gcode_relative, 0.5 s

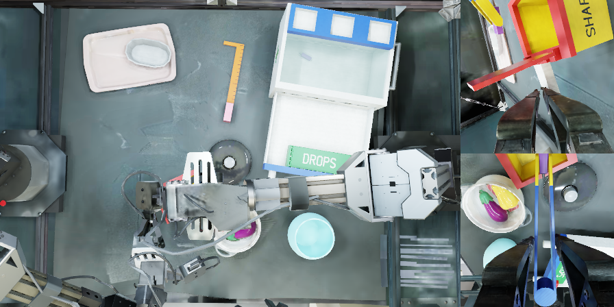R -37 4 171, 1 -23 -97, 100 1 0, 21. L -91 149 107, 83 1 -56, -56 1 -83, 0. Camera 1 -1 861, 6 -3 -100, 0 -100 3

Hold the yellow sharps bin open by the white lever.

T1 G91 G1 X-2.8 Y1.1 Z-15.4 A-0.2 B-0.1 C0.5 S10.8
